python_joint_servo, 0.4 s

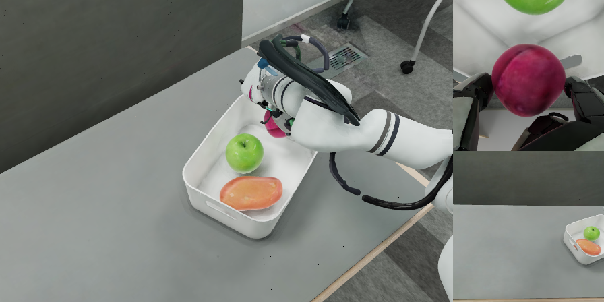R joints 21 -31 -103 99 14 -71 16, 330 -356 116, -37 -40 -84, 79 -60 -6, 76, tips 33 18 156, 30 121 164, 8 64 88, -10 70 89, -30 71 85. Camera 161 222 766, 28 -54 -79, -88 -47 0
arm.servo_j([0.371, -0.538, -1.802, 1.723, 0.247, -1.230, 0.274])
arm.gripper.move(0.076)
arm.move_thumb(0.033, 0.018, 0.156)
arm.move_index(0.030, 0.121, 0.164)
arm.move_middle(0.008, 0.064, 0.088)
arm.move_ring(-0.010, 0.070, 0.089)
arm.move_little(-0.030, 0.071, 0.085)

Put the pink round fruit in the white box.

arm.servo_j([0.232, -0.640, -1.830, 1.615, 0.083, -1.059, 0.375])
arm.gripper.move(0.050)
arm.move_thumb(0.033, 0.017, 0.156)
